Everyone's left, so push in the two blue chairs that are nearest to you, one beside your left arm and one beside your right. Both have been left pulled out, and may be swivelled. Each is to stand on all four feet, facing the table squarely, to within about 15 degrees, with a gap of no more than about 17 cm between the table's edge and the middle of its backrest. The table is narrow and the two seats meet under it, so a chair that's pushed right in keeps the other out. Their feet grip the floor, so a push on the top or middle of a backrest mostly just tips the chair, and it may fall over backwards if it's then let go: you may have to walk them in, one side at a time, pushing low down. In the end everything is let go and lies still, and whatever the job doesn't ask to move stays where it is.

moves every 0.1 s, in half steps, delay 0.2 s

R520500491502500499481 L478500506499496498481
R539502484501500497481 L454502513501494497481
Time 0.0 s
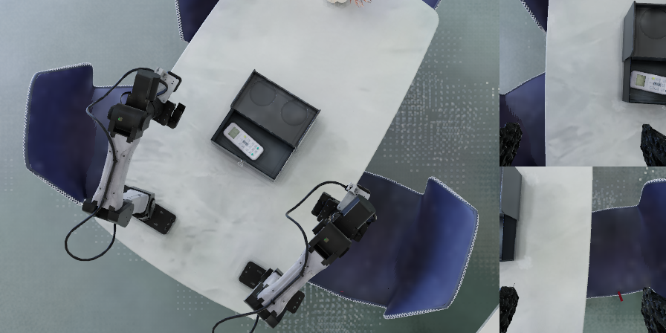C580 R561888287522589539587501450094 L443886361523588541586502448094

R562504476502500496490 L431504517500492496490
R571506480 L426508515500496493500
R571504482506494494500 L434508513501500490500
R571502487508492493500 L438510513501502490500
R571500487508490491500 L440508516503504489500
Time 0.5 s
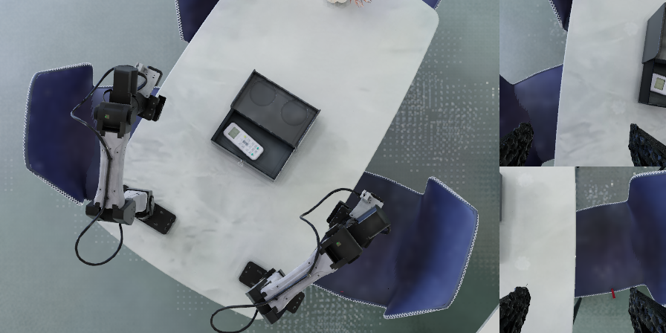C580 R572891281523590536584500446076 L427888365518589543592501460076

R571500487508490491500 L442510520503504489500
R574502487508490491500 L441516525503504489500
R576500488510492490500 L441520525503504489500
R576498488510492490500 L443518526505504488500
R578498487511492487500 L441520525506504490500
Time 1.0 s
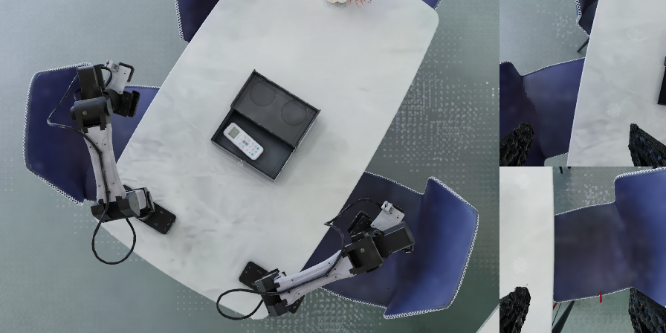C580 R585895275525590537584500445076 L410890368518588544594497467076

R580496486511492487500 L440520528507504489500
R578496487511492487500 L440520528507502489500
R580498486511492487500 L438522529506502490500
R580502486510492485500 L438522529507502489500
R577500485510494485500 L438518529507500489500
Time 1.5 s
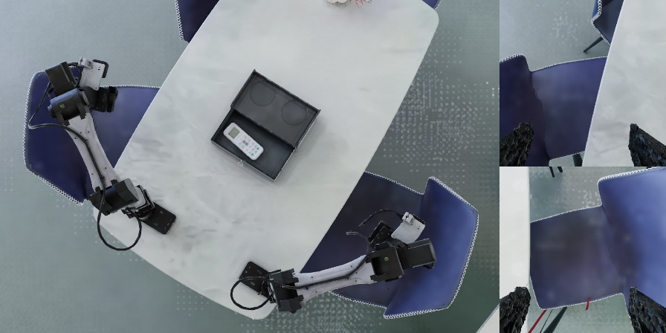C580 R600900270527588539583499445076 L394896371519588544596493474076

R580502486510494485500 L435514531510500490500
R583502487510494485500 L434510534511500491500
R582502485510494485500 L435508535512498493500
R582506482509496488500 L434510534512498493500
R582506482509496488500 L432512535512498493500
